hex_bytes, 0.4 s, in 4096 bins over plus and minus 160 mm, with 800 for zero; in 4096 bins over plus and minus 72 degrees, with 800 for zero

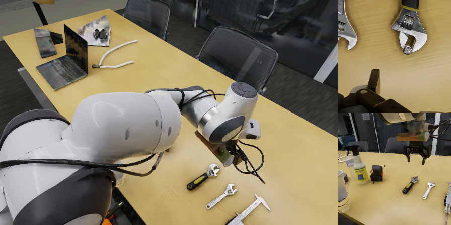R 201 692 400, 1 100 1, -55 0 84, 84. Camera 805, 0 75 67, 100 0 0

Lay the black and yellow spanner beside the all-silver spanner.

7FC8017C8800800800000
